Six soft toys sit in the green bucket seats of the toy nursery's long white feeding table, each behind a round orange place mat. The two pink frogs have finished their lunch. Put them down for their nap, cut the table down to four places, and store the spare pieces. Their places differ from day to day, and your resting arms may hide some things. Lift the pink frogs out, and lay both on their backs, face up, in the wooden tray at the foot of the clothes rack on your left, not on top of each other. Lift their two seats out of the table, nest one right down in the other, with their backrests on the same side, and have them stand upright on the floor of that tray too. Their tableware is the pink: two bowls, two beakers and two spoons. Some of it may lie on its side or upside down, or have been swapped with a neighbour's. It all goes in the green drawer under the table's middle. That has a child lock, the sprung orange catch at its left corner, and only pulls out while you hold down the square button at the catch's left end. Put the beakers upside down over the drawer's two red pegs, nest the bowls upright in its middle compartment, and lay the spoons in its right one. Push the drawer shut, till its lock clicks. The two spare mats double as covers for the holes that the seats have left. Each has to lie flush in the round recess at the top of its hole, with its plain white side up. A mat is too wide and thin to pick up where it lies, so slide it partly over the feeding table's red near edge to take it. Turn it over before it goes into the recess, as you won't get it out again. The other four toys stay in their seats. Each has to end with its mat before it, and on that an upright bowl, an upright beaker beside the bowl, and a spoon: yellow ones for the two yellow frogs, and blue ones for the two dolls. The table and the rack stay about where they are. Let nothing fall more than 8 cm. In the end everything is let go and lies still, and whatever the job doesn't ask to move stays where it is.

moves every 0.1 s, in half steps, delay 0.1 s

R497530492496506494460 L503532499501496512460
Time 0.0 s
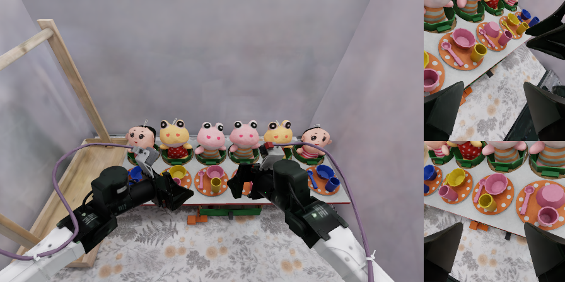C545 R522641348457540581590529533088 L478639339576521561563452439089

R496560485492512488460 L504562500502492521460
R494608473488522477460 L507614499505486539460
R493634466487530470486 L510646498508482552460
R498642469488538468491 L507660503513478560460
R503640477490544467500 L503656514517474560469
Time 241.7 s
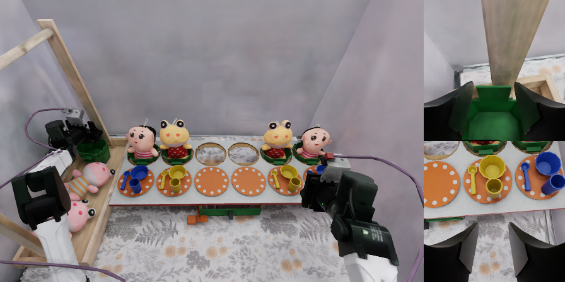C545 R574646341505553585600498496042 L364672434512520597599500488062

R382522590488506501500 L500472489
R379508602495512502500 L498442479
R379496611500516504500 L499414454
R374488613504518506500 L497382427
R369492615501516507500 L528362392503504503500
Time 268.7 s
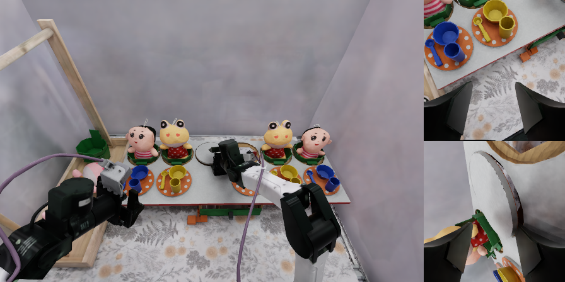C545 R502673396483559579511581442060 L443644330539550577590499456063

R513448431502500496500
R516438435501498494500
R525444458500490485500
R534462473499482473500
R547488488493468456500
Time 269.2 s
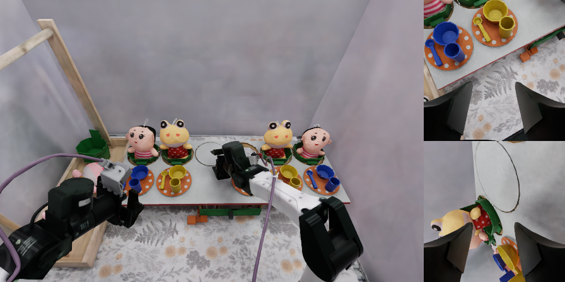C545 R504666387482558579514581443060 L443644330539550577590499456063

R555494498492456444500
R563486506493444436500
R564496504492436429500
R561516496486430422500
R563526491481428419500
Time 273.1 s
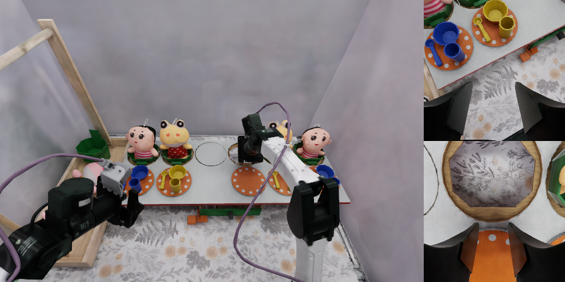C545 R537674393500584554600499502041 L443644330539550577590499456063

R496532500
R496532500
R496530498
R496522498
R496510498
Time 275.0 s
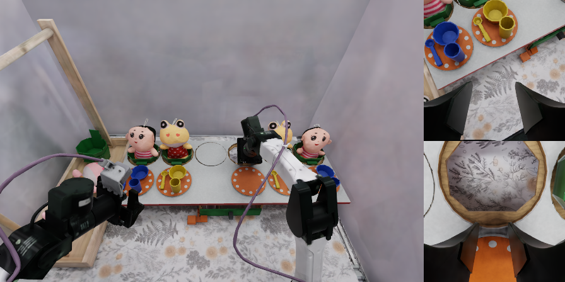C545 R537677393500584554600499502041 L443644330539550577590499456063

R505506454
R506506441493502497500
R505506430490502498500
R505506419486502496500
R505506415486500496500
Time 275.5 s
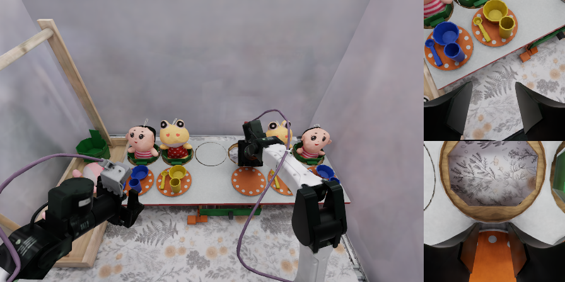C545 R537677390499582558600501501041 L443644330539550577590499456063

R505506413486500496500
R505506413486500496500
R505506415486500496500
R505506430487500494500
R504506445487500494500
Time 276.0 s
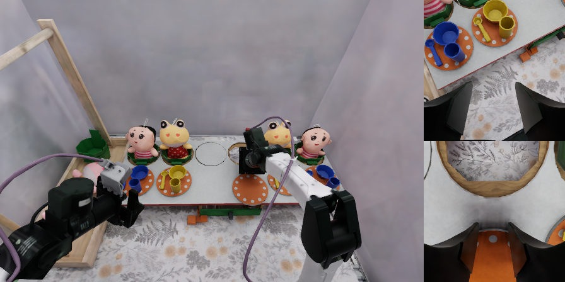C545 R537677381498582558600501501041 L443644330539550577590499456063

R505504459487500494500
R506504461486500496500
R505504463486500496500
R505504463486500496500
R505504463486500496500
R506504467489500495500
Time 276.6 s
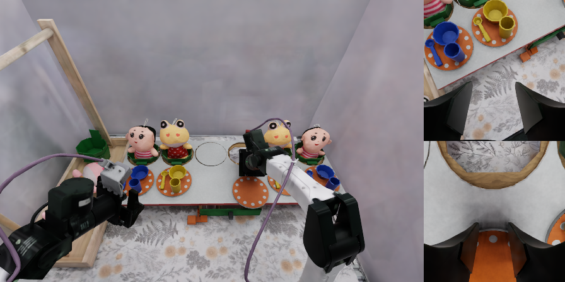C545 R537677379499582557600501501041 L443644330539550577590499456063

R505504474491500496500
R505504478493500497500
R504504486
R503502493
hold
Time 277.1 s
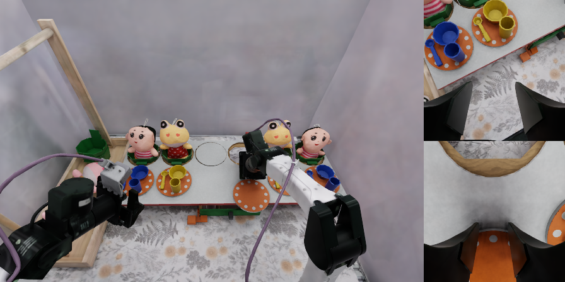C545 R537677375500585553600499501041 L443644330539550577590499456063

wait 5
R500500509
R502498516
R501490522
R500482526
R498456525
R498430523
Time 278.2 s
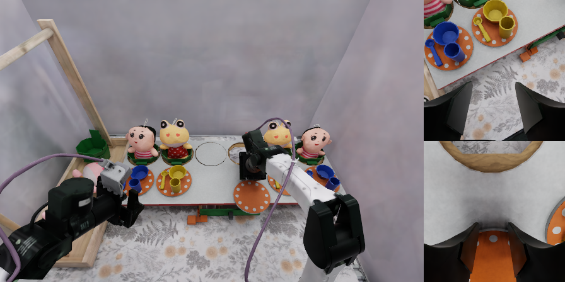C545 R537677374501587550600499501041 L443644330539550577590499456063

R499418506514492493500
R498410495523484486500
R502414466533470471500
R503408443542460459500
R508412438547454453500
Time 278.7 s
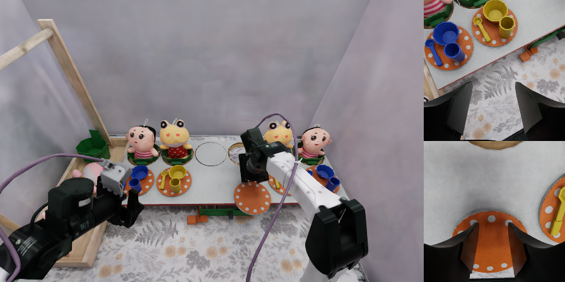C545 R538672365504589546599490510041 L443644330539550577590499456063

R511420450552454451500
R510432476551460454500
R507442494548466460500
R501446503549468463500
R500448500551466463500
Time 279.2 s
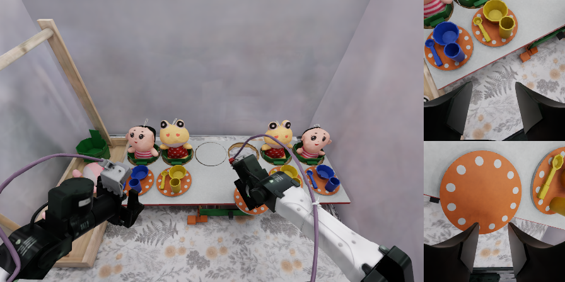C545 R540667346512580559584461537041 L443644330539550577590499456063

R497454492553462460500
R493452490555458459500
R489456500554462461500
R487458505552466466500
R484464511551468468500
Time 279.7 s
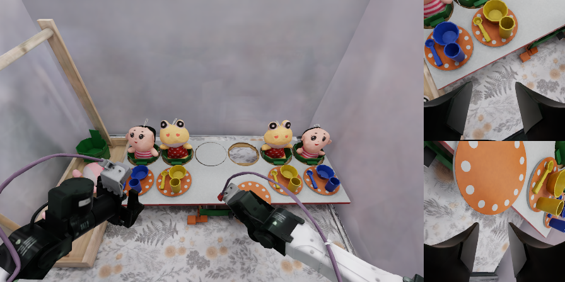C545 R542670335513567573554434552041 L443644330539550577590499456063

R482472507551466468500
R478484506551462463500
R473492506554458462500
R470490513550464470500
R468482519546470479500
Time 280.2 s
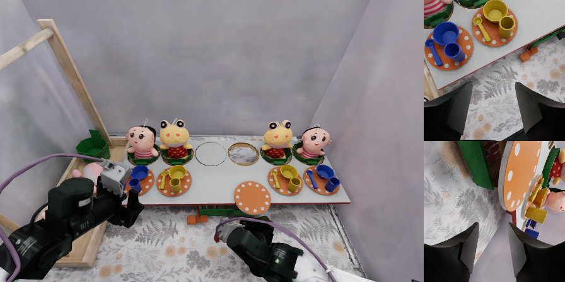C545 R543680329507553585512415552041 L443644330539550577590499456063

R465464526542482494500
R462454527538488503500
R465448526532494512500
R470446524528500517500
R473448521522502519500
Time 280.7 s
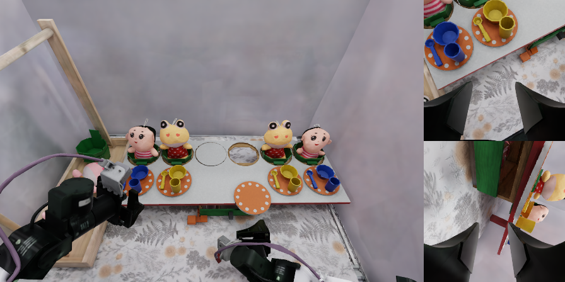C545 R541684329501543590491410543041 L443644330539550577590499456063

R476450520522504520500
R479454517520504520500
R479454517518506519500
R481458513516504518500
R482464512512504516500
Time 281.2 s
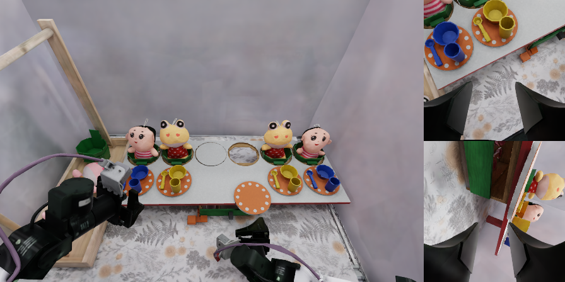C545 R540682330500539592492408539041 L443644330539550577590499456063

R482470512511502516500
R483476510507502514500
R486482507504500511500
R492492503
hold
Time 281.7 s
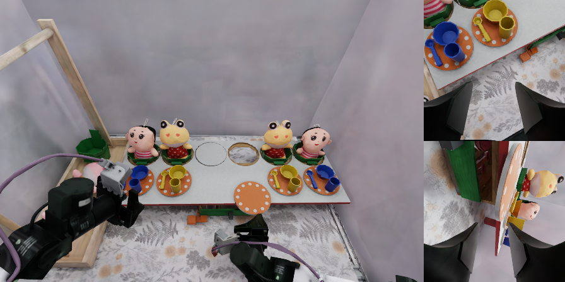C545 R538677332499534594498406534041 L443644330539550577590499456063

R501504498
R501504498
R503504499
R503504499
R501504498
R501504498
R501506498
R501506498
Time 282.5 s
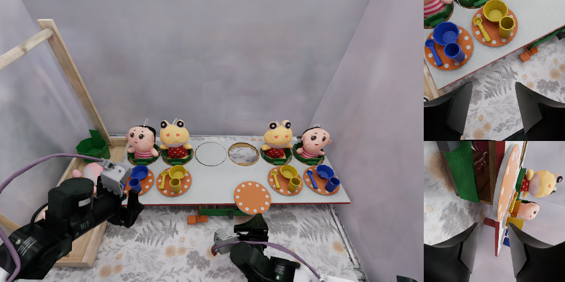C545 R538677332499534594499406534041 L443644330539550577590499456063

R500504500
R500504500
R501506512
R505506524
R504506535
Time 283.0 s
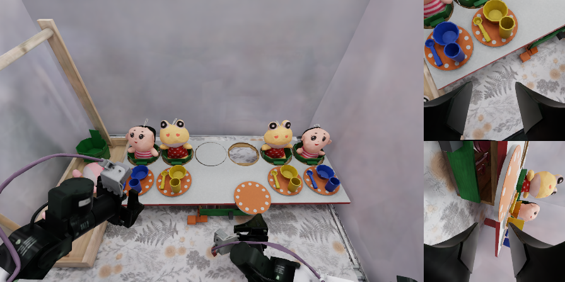C545 R538677332498535594499406535041 L443644330539550577590499456063

R503508538
R495508537502494496500
R491508535502494496500
R493506536503494497500
R493504536503494497500
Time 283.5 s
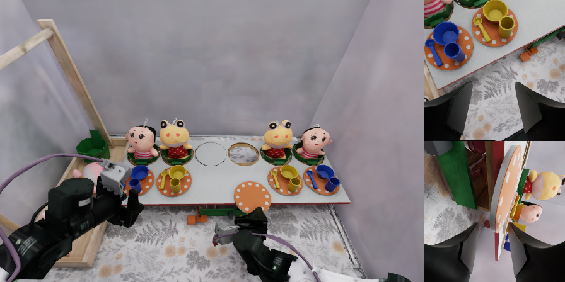C545 R539679338500536593500407536041 L443644330539550577590499456063

R493500525504494500500
R493498516504494500500
R492496508504494500500
R496498505
hold
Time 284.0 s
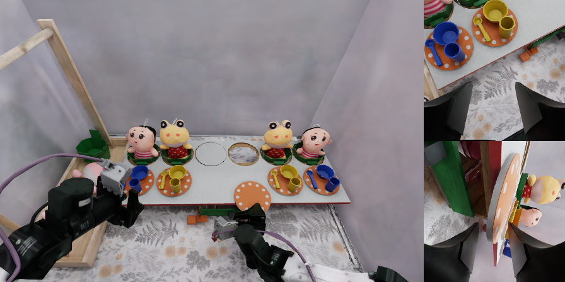C545 R538679342499535594500406535041 L443644330539550577590499456063

hold
R502504501
R504504500
R503506499
R503504499
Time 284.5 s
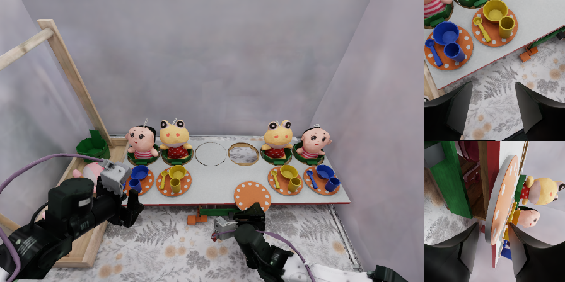C545 R538679342498534594498406534041 L443644330539550577590499456063

hold
hold
hold
hold
R501482503499500502460
R501464507499500502460
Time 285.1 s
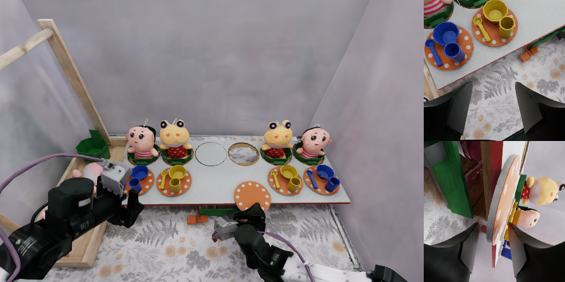C545 R538679342498534594498406534034 L443644330539550577590499456063

R500444511500500500474
R500452509492498494488
R501458503485498489492
R500446500487498490493
R499436502491500500493
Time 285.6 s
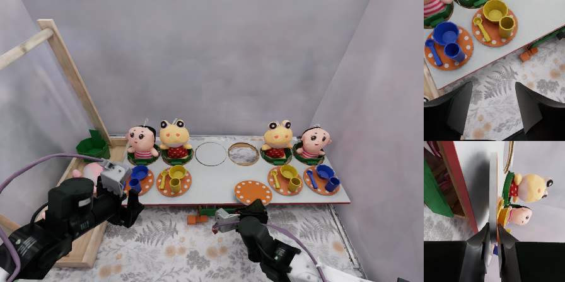C545 R538669344498532595500405532008 L443644330539550577590499456063

R498430505494506513493
R496444514497514531493
R492458518494522548493
R489466526494530567493
R486468533493536580493
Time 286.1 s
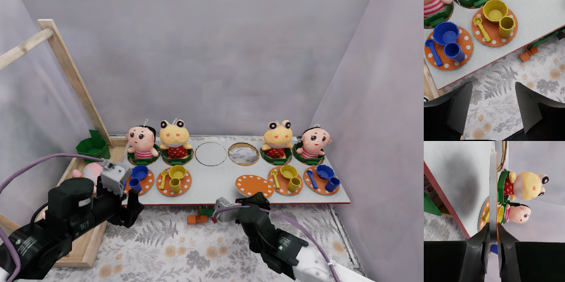C545 R538660347500536593512407536008 L443644330539550577590499456063

R481466538496540590493
R479466539498542595493
R476470540499544598493
R474472539499544598493
R473472541499544596493
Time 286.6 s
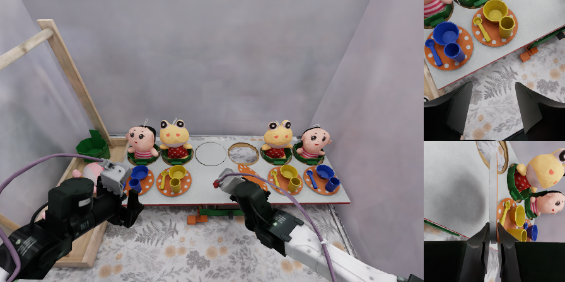C545 R536657354505540591560426530008 L443644330539550577590499456063

R473470543500544594493
R474470545500546594493
R473470547500546594493
R474470550501548597493
R476468550504550596493
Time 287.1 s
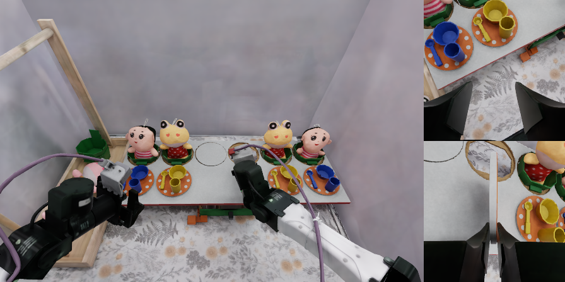C545 R533656363508545589594467509008 L443644330539550577590499456063

R477468553504550596493
R478466556504552596493
R480466557506550592493
R480466555507550588493
R482466556507548588493
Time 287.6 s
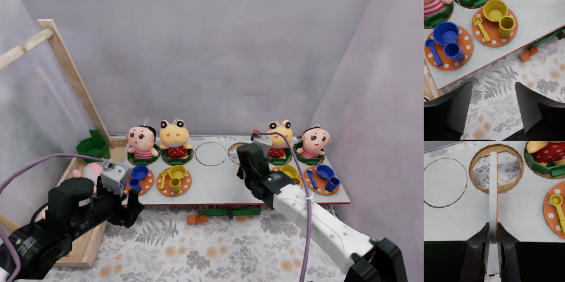C545 R532655373511550586596516478008 L443644330539550577590499456063

R485464559507550588493
R489462565509552589493
R493462567508554591493
R496466568508554591493
R500466570508556591493
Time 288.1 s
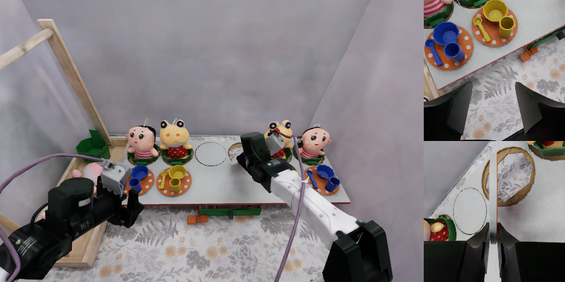C545 R531654384512555583567557453008 L443644330539550577590499456063

R505468568510556587493
R506468566511554584493
R507468558511548575493
R507466553510544568493
R506478546509534554493
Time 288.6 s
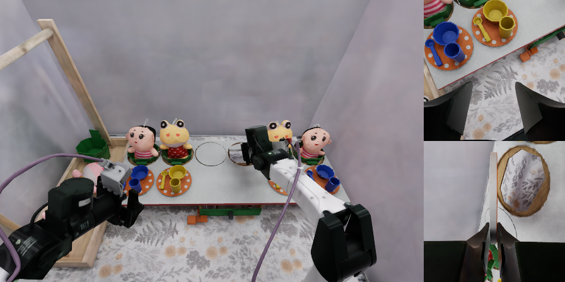C545 R534655395513559580518578440008 L443644330539550577590499456063

R503492538509528543493
R501506529509518528493
R496512524509512519493
R495506517508506512493
R496500514508504508493
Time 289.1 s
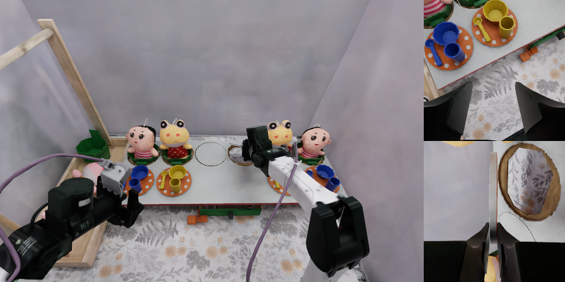C545 R535658399513560579495580440008 L443644330539550577590499456063

R498490510507504505493
R499484508507502505493
R499486508507502505493
R499486506505502504493
R499486506505502502493
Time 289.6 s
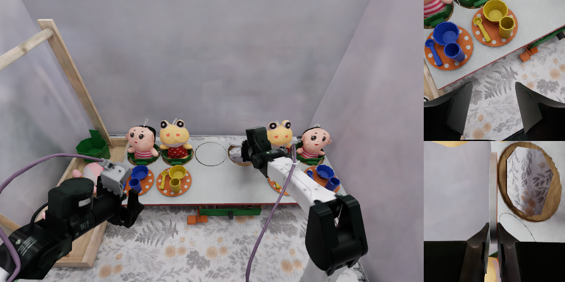C545 R534659400512559580493580441008 L443644330539550577590499456063

R500490504
R501492503
R501494503
R502496501
R502496501
